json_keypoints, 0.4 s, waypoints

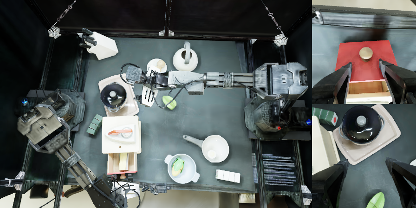R 55 112 175, 11 61 -78, 98 -17 0, 62. L -273 158 78, 36 4 -93, -11 99 0, 46. Camera -243 23 980, 29 2 -96, 4 -100 0
{"right": {"points": [42.3, 38.7, 268.8, 14.9, 119.2, 174.7, 95.3, 104.9, 174.5]}, "left": {"points": [-316.7, 153.9, 189.9, -277.0, 191.0, 78.1, -269.8, 125.8, 78.2]}}

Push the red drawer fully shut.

{"right": {"points": [42.2, 38.6, 269.0, 14.3, 119.1, 175.0, 95.6, 104.7, 174.8]}, "left": {"points": [-256.4, 160.6, 183.2, -210.1, 198.8, 74.2, -203.0, 133.7, 74.1]}}
